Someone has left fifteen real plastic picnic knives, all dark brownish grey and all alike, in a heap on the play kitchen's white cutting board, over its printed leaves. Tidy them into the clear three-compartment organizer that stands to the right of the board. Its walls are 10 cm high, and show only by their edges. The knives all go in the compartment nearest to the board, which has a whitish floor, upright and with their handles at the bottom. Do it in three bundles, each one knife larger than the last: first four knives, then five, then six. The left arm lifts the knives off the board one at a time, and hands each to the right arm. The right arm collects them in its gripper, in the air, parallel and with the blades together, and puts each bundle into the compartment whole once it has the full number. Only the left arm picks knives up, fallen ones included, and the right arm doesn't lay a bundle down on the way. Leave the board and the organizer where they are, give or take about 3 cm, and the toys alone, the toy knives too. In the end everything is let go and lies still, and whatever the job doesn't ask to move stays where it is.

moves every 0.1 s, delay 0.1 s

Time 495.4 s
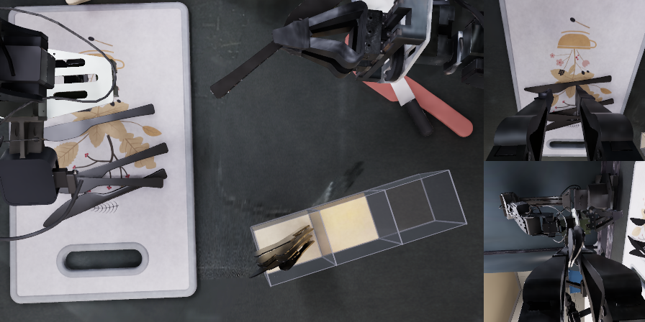C584 R511622287401500512500600500006 L457658279502600501600498505026

L519516493500522501500
L515514494500522501500
L513512494500523501500
L510511494500523501500
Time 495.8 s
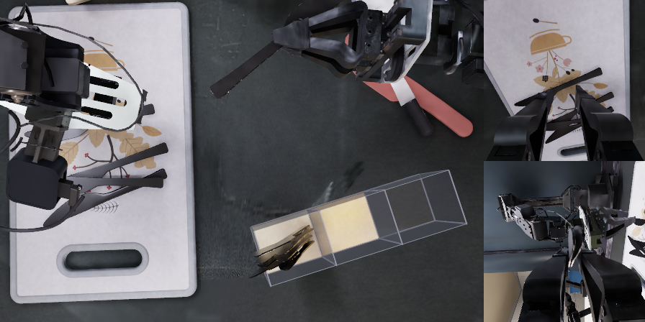C584 R511622287401500512500600500006 L463662278502600501597498477026

L508511495499521502500
L505509495499514502500
L504508496500513501500
L504509496500515501500
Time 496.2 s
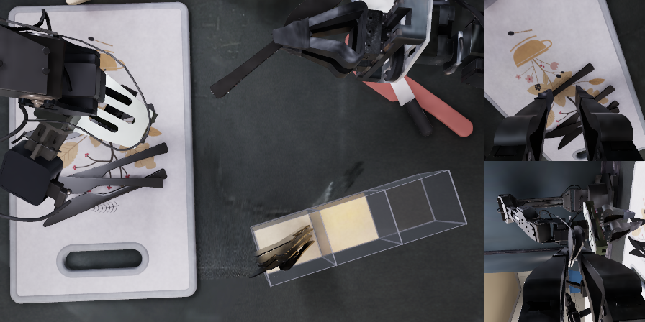C584 R511622287401500512500600500006 L466664278502600501589499455026

L503508496500514501500
L502509496500516502500
L502510496500519502500
L502509496500514502500
